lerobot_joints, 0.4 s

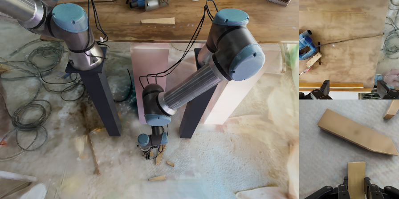R joints 189 48 46 -179 -90 3, -182 12 -821, 1 -9 -100, -99 -11 0, 31. L joints 72 -126 112 -102 -82 -16, 375 350 406, 45 0 -89, 0 100 0, 88. Camera -616 -16 607, 55 2 -84, 3 -100 0
{"right_j1.pos": 189.1, "right_j2.pos": 48.5, "right_j3.pos": 45.7, "right_j4.pos": -179.1, "right_j5.pos": -89.7, "right_j6.pos": 2.7, "right_grip.pos": 36, "left_j1.pos": 72.1, "left_j2.pos": -125.6, "left_j3.pos": 112.0, "left_j4.pos": -102.3, "left_j5.pos": -81.8, "left_j6.pos": -15.8, "left_grip.pos": 100}

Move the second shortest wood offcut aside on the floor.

{"right_j1.pos": 189.1, "right_j2.pos": 49.2, "right_j3.pos": 44.3, "right_j4.pos": -177.7, "right_j5.pos": -89.8, "right_j6.pos": 2.6, "right_grip.pos": 60, "left_j1.pos": 72.1, "left_j2.pos": -125.6, "left_j3.pos": 112.0, "left_j4.pos": -102.3, "left_j5.pos": -81.8, "left_j6.pos": -15.8, "left_grip.pos": 100}
